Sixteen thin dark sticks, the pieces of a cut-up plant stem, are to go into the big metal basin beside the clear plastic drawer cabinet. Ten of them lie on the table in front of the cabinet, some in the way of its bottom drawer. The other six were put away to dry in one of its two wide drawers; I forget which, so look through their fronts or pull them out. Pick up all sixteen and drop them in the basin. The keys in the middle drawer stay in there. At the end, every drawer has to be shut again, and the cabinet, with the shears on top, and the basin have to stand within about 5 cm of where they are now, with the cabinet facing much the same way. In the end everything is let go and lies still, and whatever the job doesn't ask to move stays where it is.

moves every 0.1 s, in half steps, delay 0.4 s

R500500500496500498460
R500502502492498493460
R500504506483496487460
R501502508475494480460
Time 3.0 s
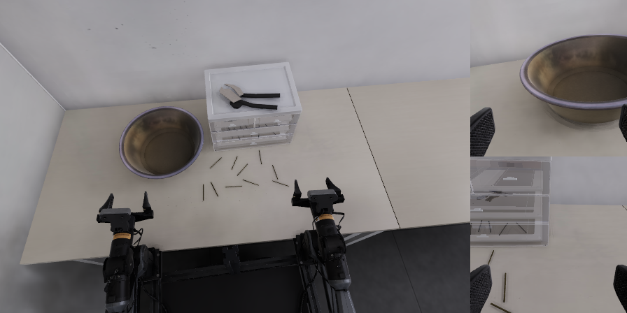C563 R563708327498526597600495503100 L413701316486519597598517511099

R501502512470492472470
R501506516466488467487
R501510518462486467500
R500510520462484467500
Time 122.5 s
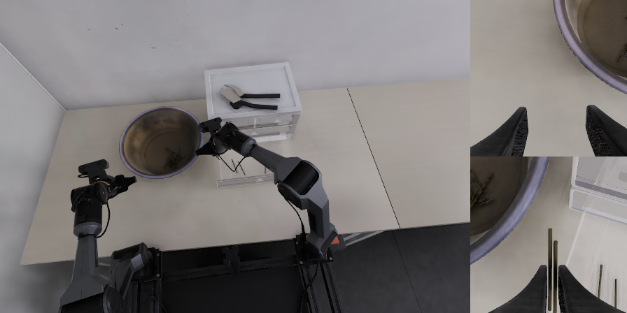C563 R478716364476592530590509542008 L400700328479585548594504533046

R396466518516490521493
R398474522518488521494
R398478524520486522493
R400482526523486520494
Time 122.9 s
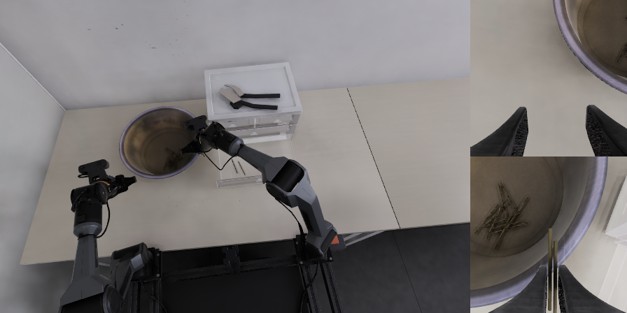C563 R464715367469589533587513547008 L400700328479585548594504533046

R406490527523484518493
R410496527525482516494
R414500527525480514494
R424510526525480512494
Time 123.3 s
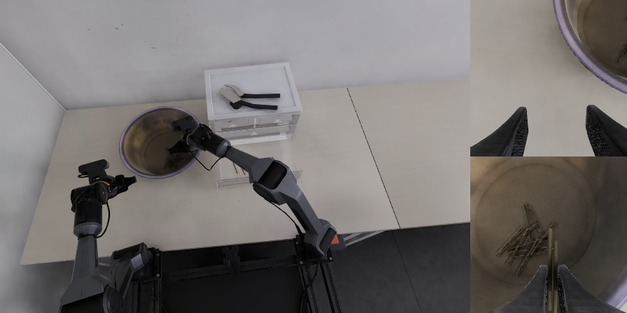C563 R449718370461585536584516553008 L400700328479585548594504533046

R434516523525480510494
R442512518523480508494
R453498514521484508494
R463488511517486507494
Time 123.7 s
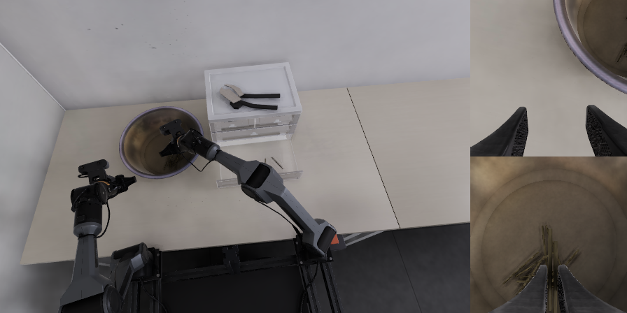C563 R437727375455580539578514561008 L400700328479585548594504533046

R469480508515488507494
R473476508515488507494
R475474506513490509494
R475472506513492509494
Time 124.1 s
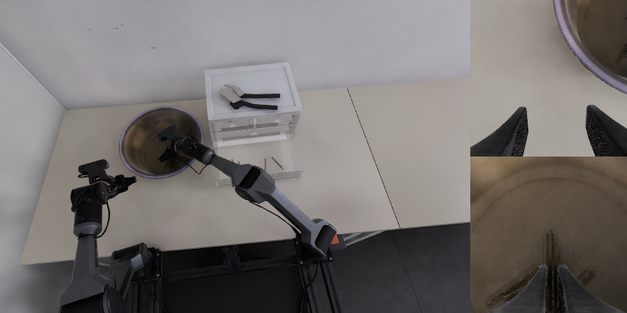C563 R432738377453578540572508569008 L400700328479585548594504533046

R480474504511494509494
R482480503510494507494
R484488503508494505494
R486494501508494503494
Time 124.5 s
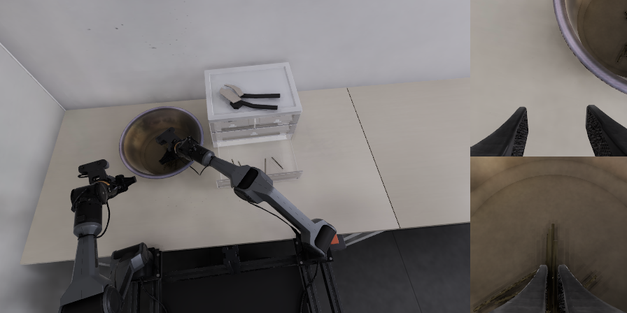C563 R431741378451577541568504573008 L400700328479585548594504533046

R488494501506494502494
R490492499504496502494
R490492497
R490494497
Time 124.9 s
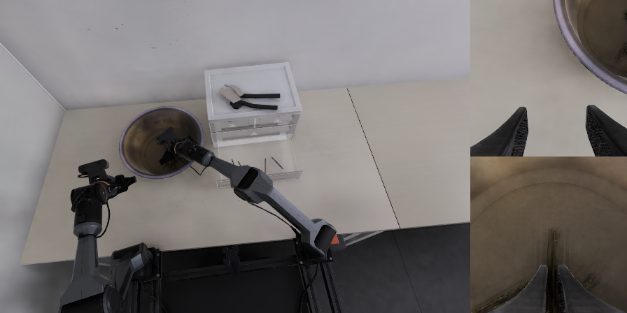C563 R429741379449575543567503574008 L400700328479585548594504533046

R490494497
R492492495
R494494496
R496494496
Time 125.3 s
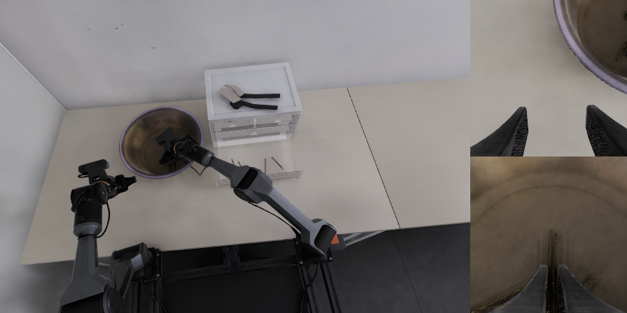C563 R429741379449574543566502575008 L400700328479585548594504533046

R496494496
R496494498
R496496498
R496496498
R498496498
R498496498
R498496498
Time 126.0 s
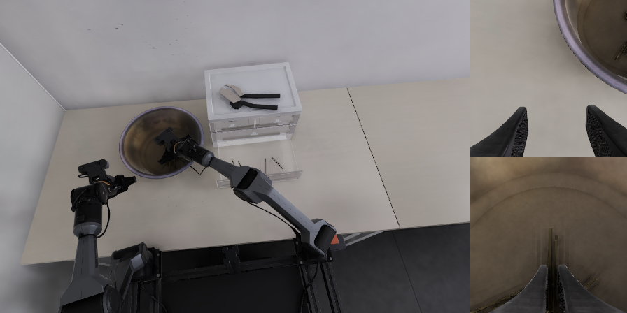C563 R428741380448574543565501576008 L400700328479585548594504533046

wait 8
R500496502500500502522
R500496502500500500522
R504484498500502500515
R508472497500506500500
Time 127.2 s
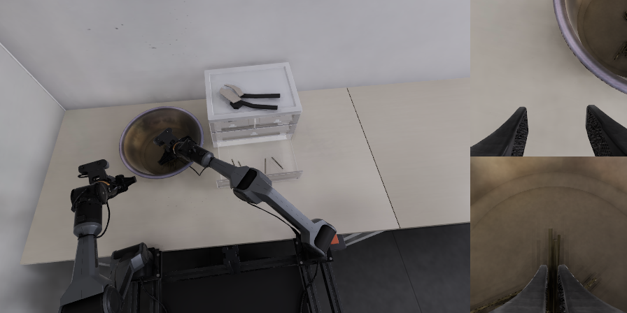C563 R428741379448574543565501576008 L400700328479585548594504533046

R523438488494512500500
R538406481490520497500
R562384477484526495517
R582378476480532494517
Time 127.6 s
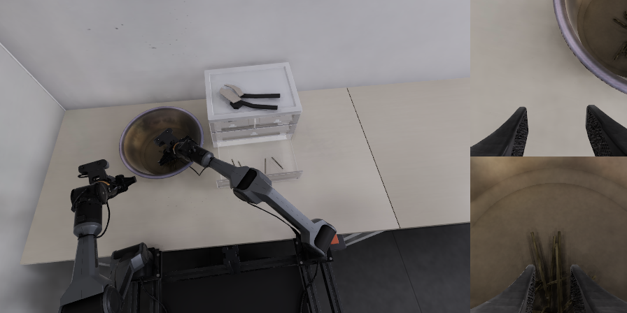C563 R428741378449575542565502576027 L400700328479585548594504533046

R590406479483528493508
R590434483485526493500
R587454487485522491500
R568470497490518493500
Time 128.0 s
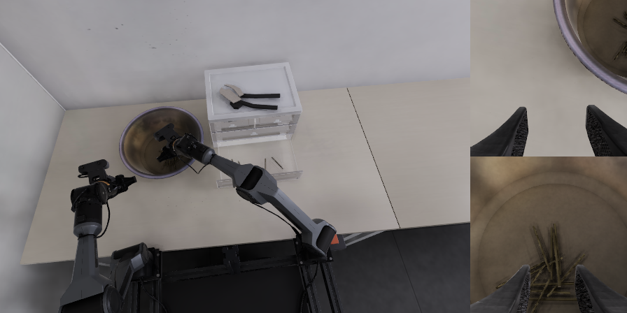C563 R434728374455580541573507568039 L400700328479585548594504533046

R572478498492516493500
R581484492494514496500
R591486491494514496500
R570484499498512498500
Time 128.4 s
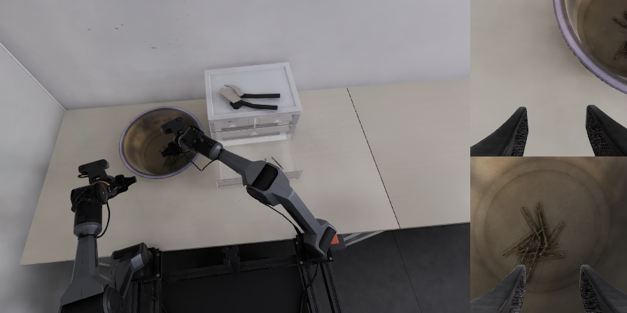C563 R446716368464585537582510557044 L400700328479585548594504533046

R566488501500510500500
R572496498500510502500
R583504494500510500500
R564500501502510502500
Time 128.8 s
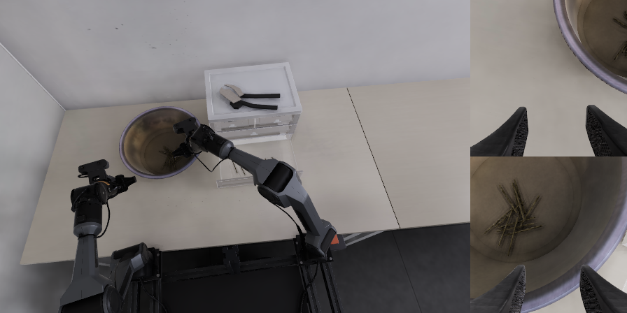C563 R459715365470589534586509550044 L400700328479585548594504533046

R562504501502510502500
R568508499502512504500
R580516498500514504500
R564510503502510504500
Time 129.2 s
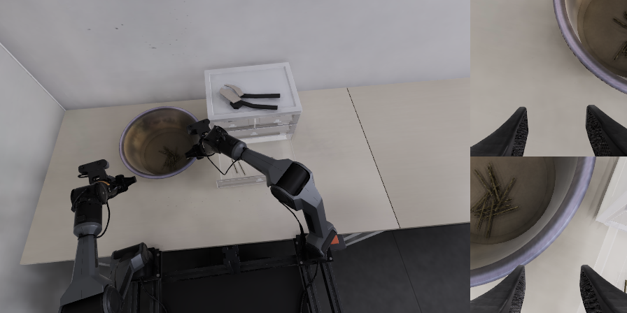C563 R471715362474591533588508546044 L400700328479585548594504533046

R560516505500512502500
R562524505498512502500
R572534504496514500500
R558526504498512500500
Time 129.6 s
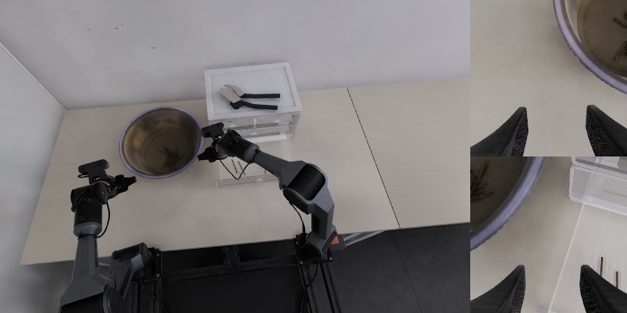C563 R483718360477591533591508541044 L400700328479585548594504533046

R546538506494506494500
R535548509493502489500
R533556509491500487500
R532558504491500487500
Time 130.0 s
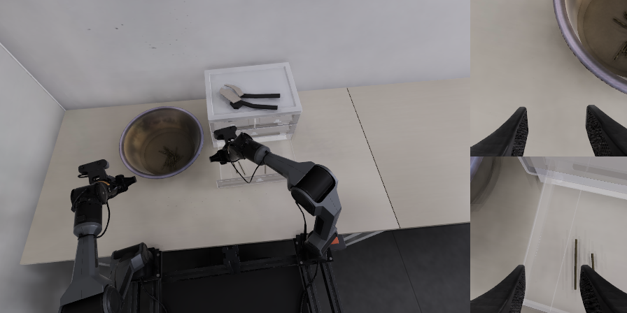C563 R493723359480593531594508534044 L400700328479585548594504533046

R524540502495500492500
R516534503495498492500
R512532505495496490500
R510532507495494490500
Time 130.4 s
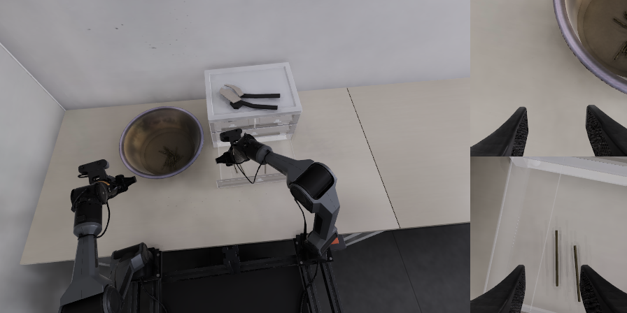C563 R498730360486595527595505532044 L400700328479585548594504533046

R507524509495494490500
R507518509497494492500
R507516509497496492500
R507518509497496492500
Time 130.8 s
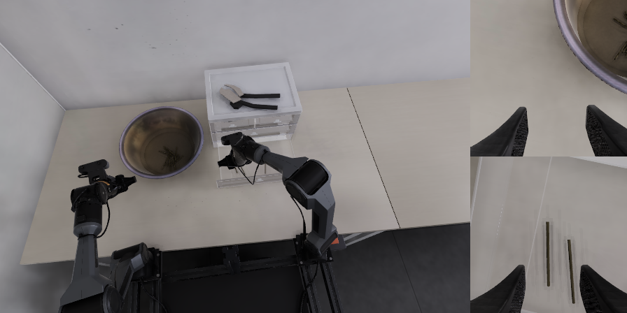C563 R500736359490597523595502532044 L400700328479585548594504533046

R507518509497496492500
R510514507498496494500
R508506507500496496500
R507502509
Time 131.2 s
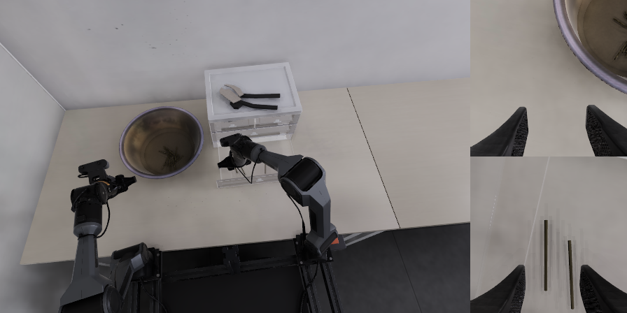C563 R500739359494598519594499534044 L400700328479585548594504533046

R507500509
R507500509
R507500509
R508500507
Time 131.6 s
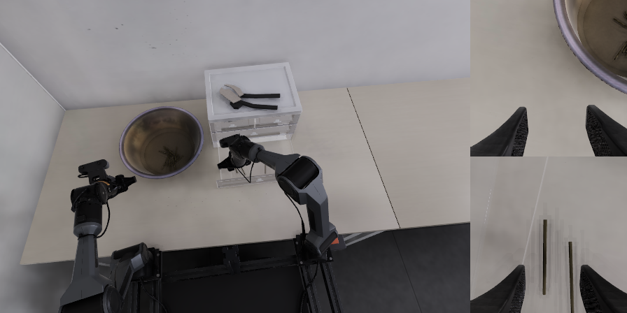C563 R500741359495598517594498535044 L400700328479585548594504533046

R506500504
R504500504
hold
hold
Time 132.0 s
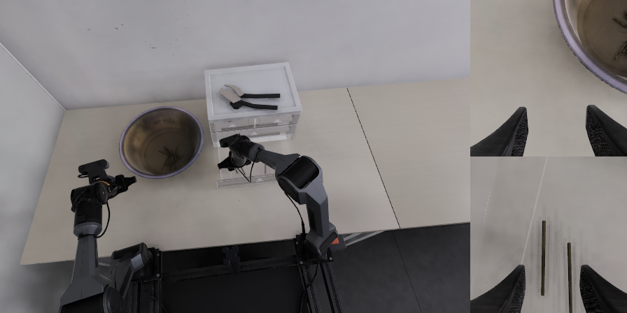C563 R501741359496598518593498536044 L400700328479585548594504533046

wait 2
R498512502
R498522504500504500500
R498524504
R496518506
R494512504
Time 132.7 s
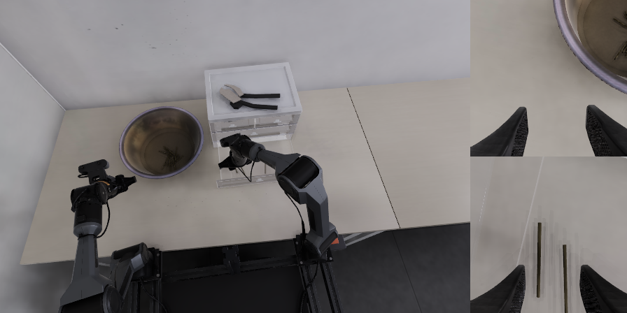C563 R501741360496598518593497536044 L400700328479585548594504533046

R496510504
R496512502
R496514502
R496514500502502502460
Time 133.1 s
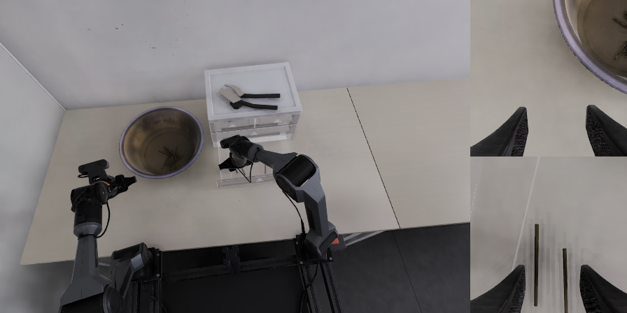C563 R501745360498598517593496536044 L400700328479585548594504533046

R498512498502502500460
R500512496500502500472
R503514492498502498491
R503514492498502500493
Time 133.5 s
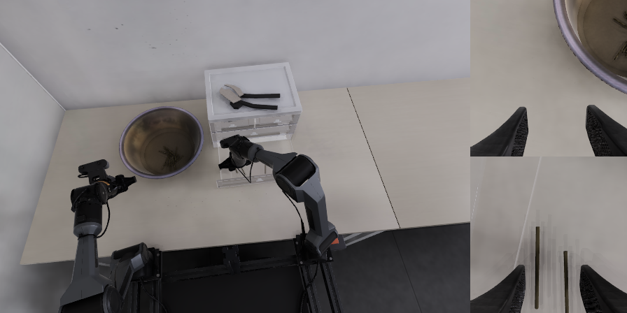C563 R501745361497598518593496536036 L400700328479585548594504533046

R503512492498500500494
R503512492498500500494
R503498492
R503486492
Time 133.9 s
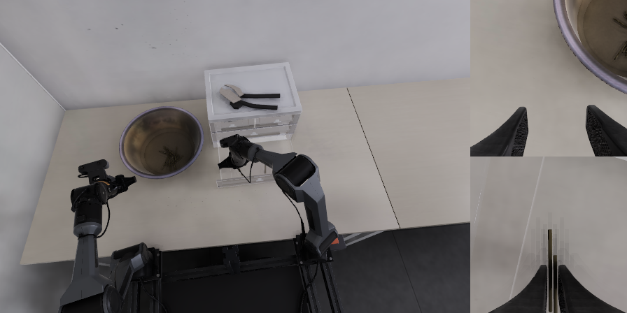C563 R500745362496598520593497535008 L400700328479585548594504533046

R496464494506498500494
R488442495516498503494
R468412503531496508494
R447394508543494513494
R423382516543490519494
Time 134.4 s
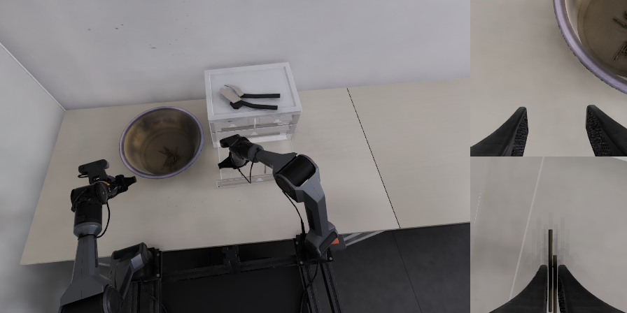C563 R501745361496598520593496535007 L400700328479585548594504533046

R408376519538490521494
R394378522526488522494
R384378523518488523494
R396402518511490519494
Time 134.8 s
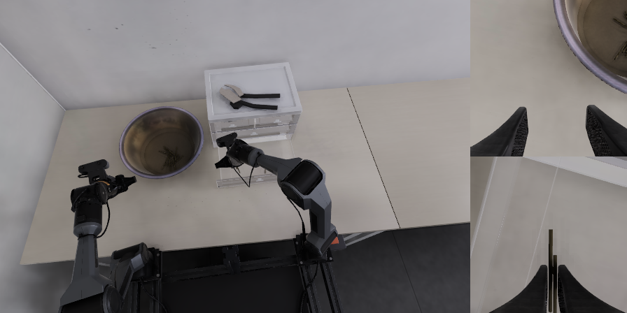C563 R497734361494594534593493537007 L400700328479585548594504533046

R409430511503490514494
R417446506499492512494
R440460501497494510494
R436464503497492510494
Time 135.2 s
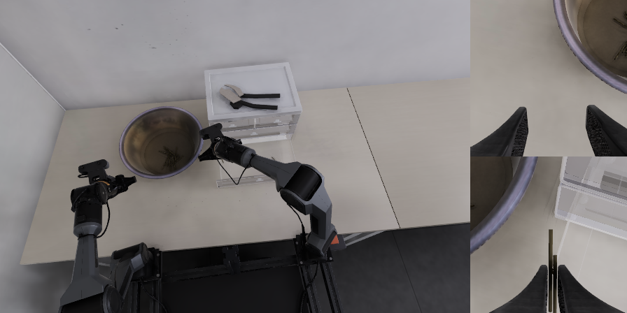C563 R480718366481586547591497542007 L400700328479585548594504533046

R425468506499490512494
R413468507499488514494
R434472501499490510494
R434484503501488510494
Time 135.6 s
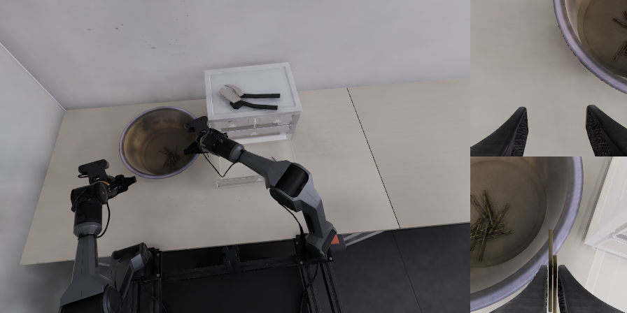C563 R467712368475585546589502545007 L400700328479585548594504533046

R429496509503486510494
R417502512505482512494
R435498505503486510494
R439504505507484511494
